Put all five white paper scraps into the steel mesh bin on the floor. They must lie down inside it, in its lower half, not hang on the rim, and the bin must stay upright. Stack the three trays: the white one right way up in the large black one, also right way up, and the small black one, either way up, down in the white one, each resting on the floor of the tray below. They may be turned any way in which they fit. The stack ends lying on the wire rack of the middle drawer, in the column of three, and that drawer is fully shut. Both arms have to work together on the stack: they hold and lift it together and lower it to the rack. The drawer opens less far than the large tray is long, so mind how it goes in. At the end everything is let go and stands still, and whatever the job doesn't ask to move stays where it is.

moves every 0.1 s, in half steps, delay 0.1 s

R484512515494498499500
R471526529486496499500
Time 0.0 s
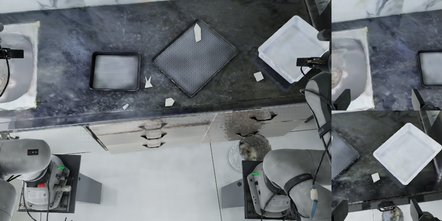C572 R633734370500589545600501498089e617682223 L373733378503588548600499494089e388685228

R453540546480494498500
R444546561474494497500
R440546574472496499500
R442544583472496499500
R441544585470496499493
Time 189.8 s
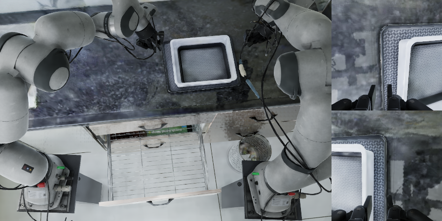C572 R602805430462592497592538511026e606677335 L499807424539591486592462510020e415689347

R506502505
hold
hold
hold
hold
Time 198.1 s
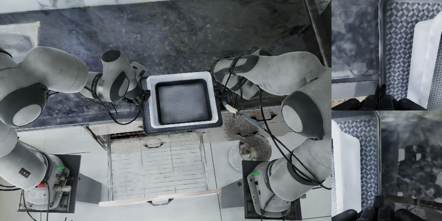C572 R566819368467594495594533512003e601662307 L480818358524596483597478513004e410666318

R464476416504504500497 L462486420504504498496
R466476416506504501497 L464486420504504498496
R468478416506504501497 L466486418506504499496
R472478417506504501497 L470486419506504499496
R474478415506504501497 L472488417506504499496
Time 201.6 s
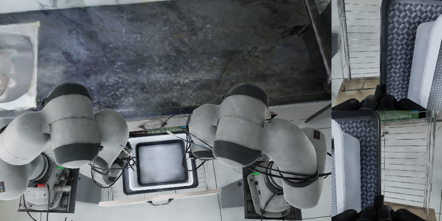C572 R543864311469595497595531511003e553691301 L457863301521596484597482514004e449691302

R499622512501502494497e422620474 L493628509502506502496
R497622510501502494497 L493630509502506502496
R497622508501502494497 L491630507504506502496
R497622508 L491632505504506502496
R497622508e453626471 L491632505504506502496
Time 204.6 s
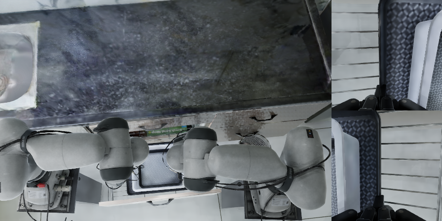C572 R540926313472596498595528510003e537753290 L454925304520597484598481510004e464752298

L492512495
L492506495
L494500497
R504500502 L496498498
R504498502 L496496500
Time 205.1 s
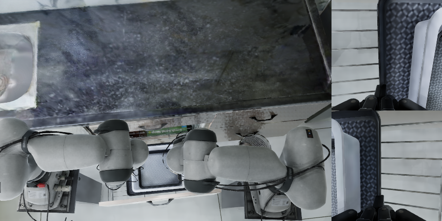C572 R540926313472596498595528510003e537754290 L454927303520597484598482510004e464754298

R504498502 L496496500
R504498502 L496496500
R504498500 L496496500
R504498500 L496496500
R504498500 L496496500
R504498500 L496496500
R504498500 L496496500
R506498501500500498514 L496496500500500502514
R506496501500500498513 L494494499500500502512
R508496501500500498512 L494494499500500502512
R502496500 L500492498500500498509
R500496500 L510494497
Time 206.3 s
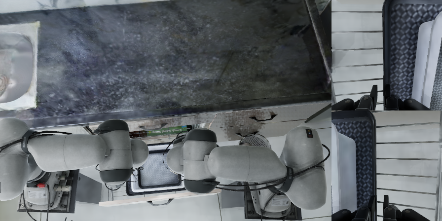C572 R541926313473596498596527510016e537754290 L452926304517597485598484510016e464754298

R500496498 L510494497
R500496500 L510494497
R500496500 L510494497
R500496498 L510496497
R500496498 L510496497
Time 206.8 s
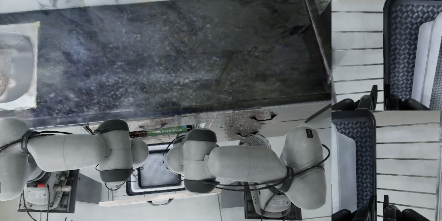C572 R541926313473596498596527510016e537754290 L452926304517597485598484511015e464754298

R498496498 L510498497
L510500497
L510500499
R496498500 L510502501
R496500500 L508502501
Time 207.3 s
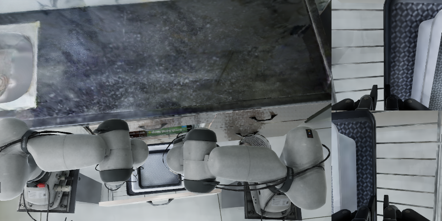C572 R541925313473596498596527510016e537754290 L452925303519597484598483510015e464753298

R494500499 L508502503
R494500499 L506502503
R494502499 L504502504
R494502499 L504502504
R494502499 L502502504
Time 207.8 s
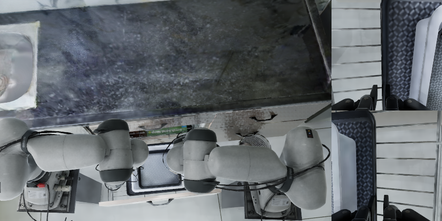C572 R542925313473596498596527510016e537753290 L453925303519597484598482510015e464753298

R494502499
R494502499
R494502499
R494502499
R496502500
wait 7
R506486499 L494486499
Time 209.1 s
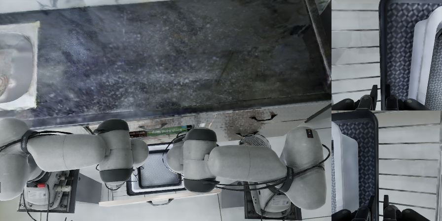C572 R541925313473596498596527510016e537752290 L453925303520597484598482510015e464752298

R510470499 L490468499
R514446499 L484444498
R514424499 L482422496500500502500
R507386495498500498500 L482382494498500504500
R499356490497498494500 L485350492
R489336471491496485500 L485324492498500504500
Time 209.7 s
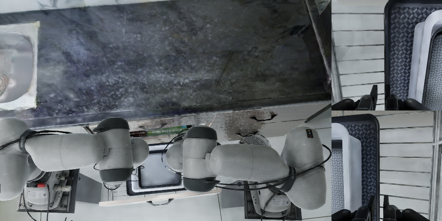C572 R542916312474596497596527511016e536743290 L451916304518597485598484511015e465743297

R492368475493498485500e503366486 L487356493
R488368461492500477500e513366493 L483350492497502506500
R486376436495502469500 L479344492497502508500
R485378412498500462500 L475330493495504508500
R476376397510502463491 L477316490495502508500
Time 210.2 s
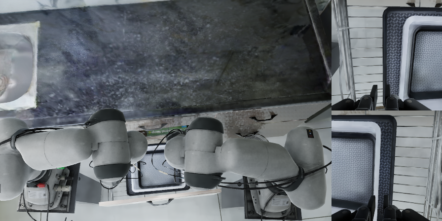C572 R538894305488599492598513515016e537723289 L449893304515598486599486510015e463721298

R483406426511504475491 L483354488493500505500e446354515
R487412424520506478494 L485350488493498505500
R498414419532508479496 L483358490493498505500
R502408404542510478495 L481358490493498505500
R501416392542508484494 L489388493
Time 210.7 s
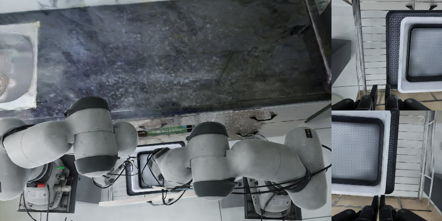C572 R533875288503600505599496515002e541711274 L446869303511598484599491510015e455699299

R499428391537506492500 L494420497
R508452402530508501500 L496450500
R514470417525510507500 L494470497
R517488427521510510500 L494480497
R517498431519510510500e558514383 L498484498
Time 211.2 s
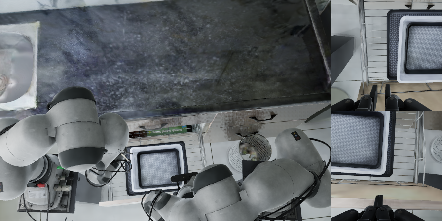C572 R534868268502598519599496515000e548709248 L445862302511598483599491511015e449690301

R515502455515508508500e542516418 L502488500
R515520467513508507500 L504492502
R512532479514508505500 L502496502
R514538483512508505500
R507536489510506505500
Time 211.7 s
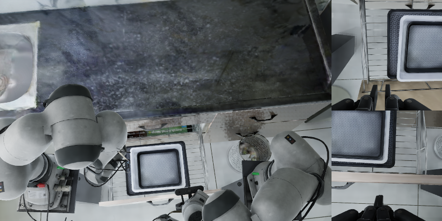C572 R536871260499597523599498513000e554712236 L446860303511598483599491511015e448688301

R500534496510506505500
R496532500508506505500
R494530501506506505500
R496530504506506505500
R496528502506506505500
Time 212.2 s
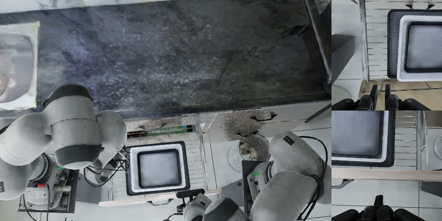C572 R536876260498597525599498513000e555717232 L446860303511598483599491511015e448688301

R498528500504506504500
R498528498504504504500
R498522498504504504500
R498516498504504504500
R498512496504504504500
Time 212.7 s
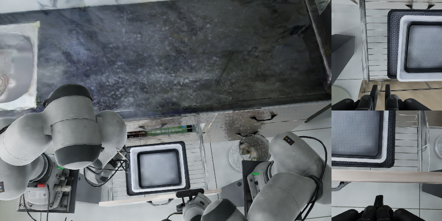C572 R536879260499597525599498513000e555720232 L446860303511598483599491511015e448688301

R496508496504506504500
R496506496504506504500
R498506496504506504500
R500506498504504504500
R502504498
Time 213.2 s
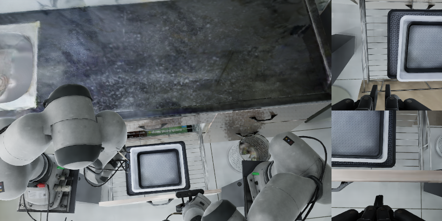C572 R536879260497597526599500511000e555721230 L445860302511598483599491511015e448688301

R504504498
R502502500
hold
R498498502
R498498502
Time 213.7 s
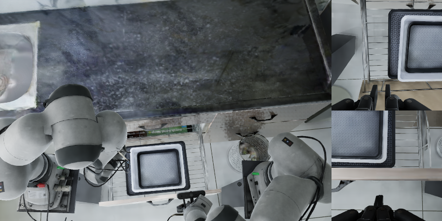C572 R536880260496596527599501510000e557722228 L445860302511598483599491511015e448688301

hold
hold
hold
hold
hold
hold
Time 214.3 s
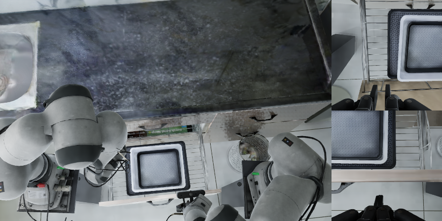C572 R536880260496596527600501510000e557722229 L446861302511598483599491511015e448689301

R502498496
R502498496
R502498496
R500496496
R500496496
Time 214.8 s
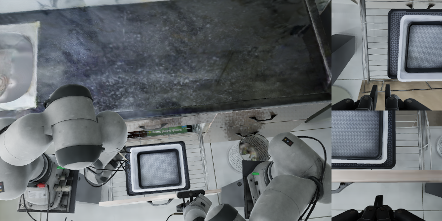C572 R536880260497596527599500511000e556722229 L445861302511598483599491511015e448689301

R498496498
hold
hold
hold
hold
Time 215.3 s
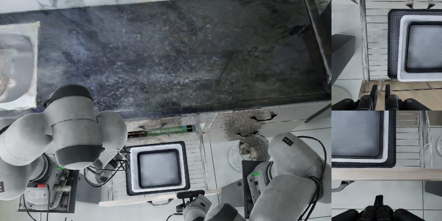C572 R536880259497596526599501511000e556722229 L445861302511598483599491511015e448689301

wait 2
R503500514
R501500528
R498500538502500500500
R496500544504500500500
R492500543506498501500
R492502541506498503500
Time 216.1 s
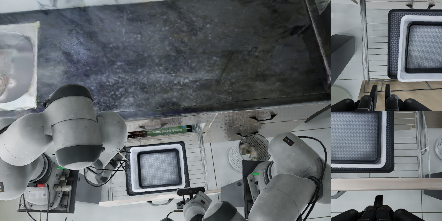C572 R536879265498596528600500509000e555722230 L445861303511598483599491511015e448689301

R491504553510498503500
R489504569514498503500
R486506595522496504500
R484506617528496505500
R483506631532496503500
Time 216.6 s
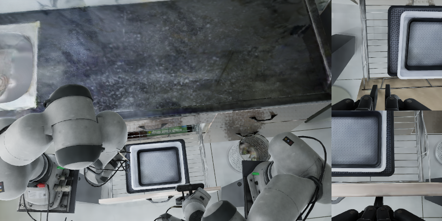C572 R535879273497594533600500510000e555724230 L445861302511598483599491511015e448689301

R483506635532498503500
R483506635532498503500
R481506633534498503500
R481506631534496505500
R479506631536496506500
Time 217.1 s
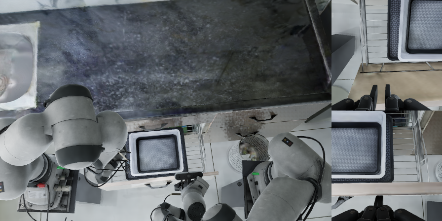C572 R534880292496589545600499509000e555731229 L446861302511598483599491511015e448689301

R479506629536496506500
R477506626536496506500
R475504628536498506500
R473502628536498506500
R471500630533498507500
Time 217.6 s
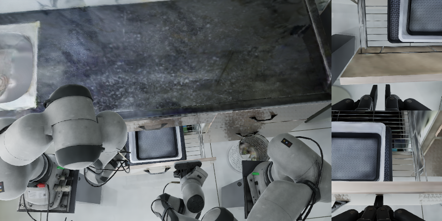C572 R533881309496583556600499510000e555742228 L446861302511598483599491511015e448689301

R469498630533498507500
R469498628529496507500
R469496628527496507500
R467496625524496504500
R467498625520496506500
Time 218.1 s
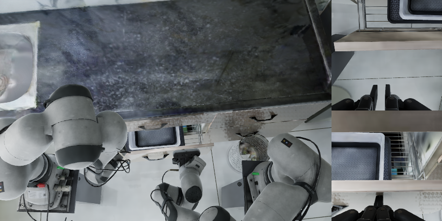C572 R531881327495576565600499510000e554752231 L446861302511598483599491511015e448689301

R468498597516496506500
R469498591514498505500
R470498583512498505500
R468498575512496505500e505546513
R470498561510496505500e509540507
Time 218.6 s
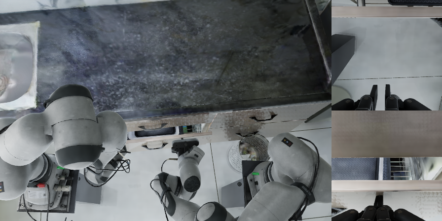C572 R530881340495573569600499509000e553758234 L446861302511598483599491511015e448689301

R471498553510496505500
R474498544508496505500
R476500536506496505500
R475498532504496504500
R473496533504496504500
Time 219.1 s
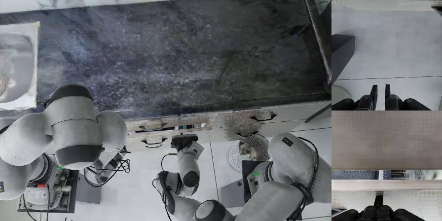C572 R530881344494571570600499509000e553760235 L446861302511598483599491511015e448689301

R472496535504496504500
R472496537504496504500
R472494539506496505500
R474494540506496505500
R474494540506496503500
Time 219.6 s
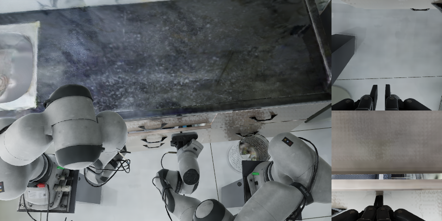C572 R530882346494572570600499509000e553761236 L446861302511598483599491511015e448689301

R474494538506496503500
R474494538506498505500
R472494535506498505500
R473494531506498505500
R473494529506496505500
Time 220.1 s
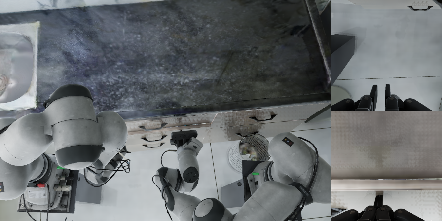C572 R529882348494572569600499509000e553762237 L446861302511598483599491511015e448689301

R473494527506496505500e510524497
R473494525506496503500
R475494526506496503500
R480494520506496505500
R482496514
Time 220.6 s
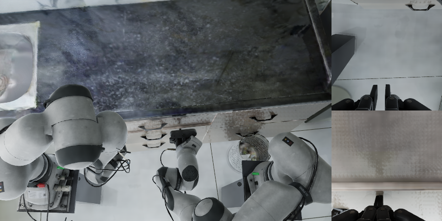C572 R528881350493571570600499510000e553763237 L446861302511598483599491511015e448689301

R485496509
R489496509
R493496509
R495496510
R495496510
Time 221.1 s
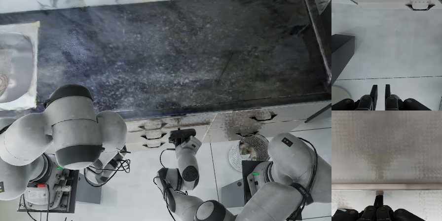C572 R526881350492570571599501511000e555764235 L446861302511598483599491511015e448689301

R497496510
R497496510
R499496510
R499496510
R499496510
R499496510
R499496510
R501470486500500498520e495468491
R504444460500500498520e499438474
R508420437500502498536
R521404414500502498527
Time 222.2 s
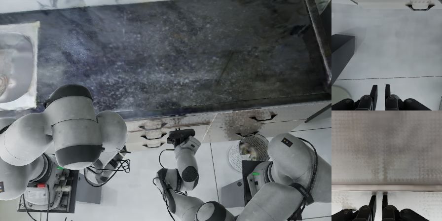C572 R524877349490569572599501512022e555762234 L446861302511598483599491511015e448689301

R524428416496504496518
R525452426492504495508
R530476443493504493500
R534490459493504493500
R534496465495502491500
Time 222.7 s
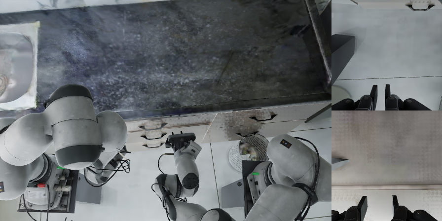C572 R524869343489568573599503512040e556754229 L446861302511598483599491511015e448689301

R532500465495502491500
R522498464495502493500
R509496469494502497500
R498494480
R495494491
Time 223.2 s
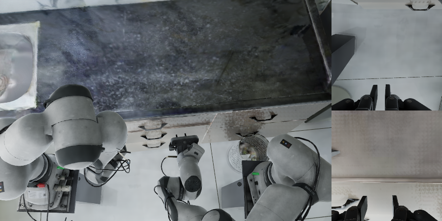C572 R528868339492570571599500512040e556751229 L446861302511598483599491511015e448689301

hold
R499502506
R501504506
R502506504
R498506500
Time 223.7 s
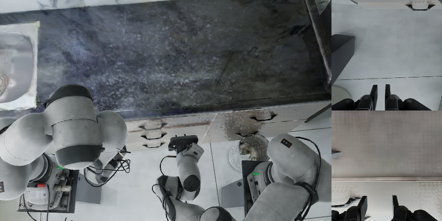C572 R528868339493570571600500510040e554748230 L446861302511598483599491511015e448689301

R498506500
R498504500
R496502502
R496502502
R496502502
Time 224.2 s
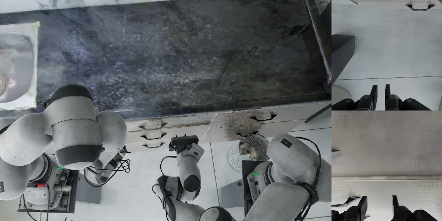C572 R528868338493571570600500510040e555748229 L446861302511598483599491511015e448689301

R496502504
R496500504
R495498506
R496498504
R496496504
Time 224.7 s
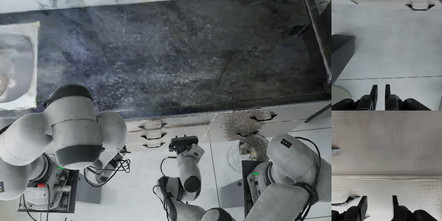C572 R528869339492570571599500511040e555749229 L445861302511598483599491511015e448689301

R496496502
hold
hold
hold
hold
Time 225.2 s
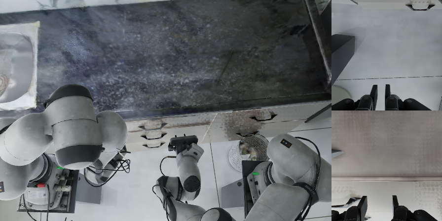C572 R527868339492570571599500511040e555750229 L445861302511598483599491511015e448689301

hold
hold
hold
hold
hold
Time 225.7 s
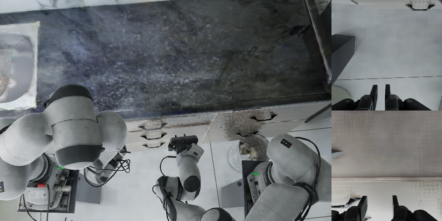C572 R527868339492570571599500511040e555750229 L445861302511598483599491511015e448689301

hold
hold
hold
hold
hold
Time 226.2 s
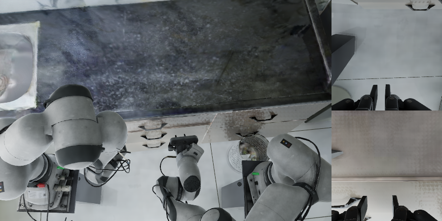C572 R527868339492570571599500511040e555750229 L445861302511598483599491511015e448689301

done
